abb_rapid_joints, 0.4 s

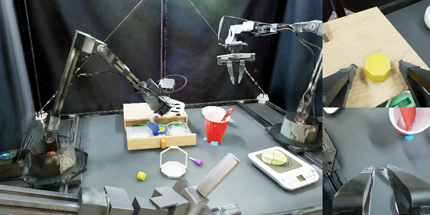R joints -55 -5 13 26 103 -114, 153 -248 226, -51 13 -85, 45 88 -13, 15. L joints 12 24 24 101 45 -134, 246 8 79, 80 -43 -43, -47 -88 0, 54. Camera -745 287 525, 90 -21 -39, -23 -97 1
T_ROB_R: MoveAbsJ [-55.1,-5.1,12.8,25.7,102.8,-114.0], vmax, fine, tool0;
T_ROB_R: g_MoveTo 14.5;
T_ROB_L: MoveAbsJ [12.1,23.8,24.2,101.3,45.1,-133.6], vmax, fine, tool0;
T_ROB_L: g_MoveTo 53.9;

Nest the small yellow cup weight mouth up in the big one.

T_ROB_R: g_MoveTo 15.3;
T_ROB_L: MoveAbsJ [12.1,23.8,24.2,101.5,44.9,-134.0], vmax, fine, tool0;
T_ROB_L: g_MoveTo 22.0;
